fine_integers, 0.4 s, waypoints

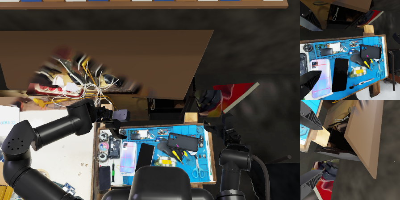R 480 -325 88, 78 25 -57, 30 -96 -1, 94. L 403 124 140, -5 -53 -85, -99 13 -2, 94. Camera 51 28 1289, 41 -1 -91, -1 -100 1
48017,-32474,8832,-26327,-3914,-13702,9440,40292,12425,13961,17690,-20224,5289,9440

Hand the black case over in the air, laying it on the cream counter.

48017,-32474,8832,-26327,-3914,-13702,9440,38590,9269,13167,17057,-20009,5270,9440
